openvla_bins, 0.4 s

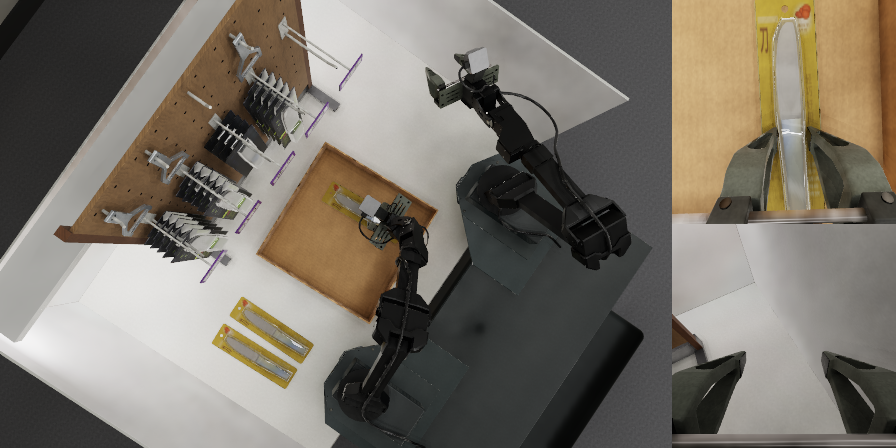R 247 -362 1184, -41 -69 60, 89 -44 11, 68. L 106 -17 1418, -36 -16 92, 53 -85 6, 28. Camera 1436, 0 -5 -100

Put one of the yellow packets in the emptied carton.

128 128 128 128 128 128 255 128 128 128 128 128 128 0
